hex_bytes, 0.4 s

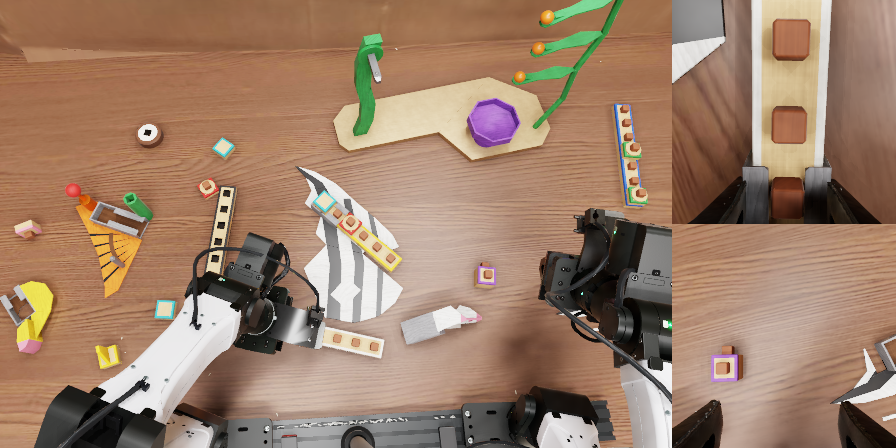R 330 706 189, 6 86 50, 99 1 -13, 57. L -99 852 129, 21 98 1, -20 5 -98, 38. Camera 888, 0 94 34, 100 0 0

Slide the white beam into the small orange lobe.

8028008068008008006487FD7FD80580C7FD805FFF
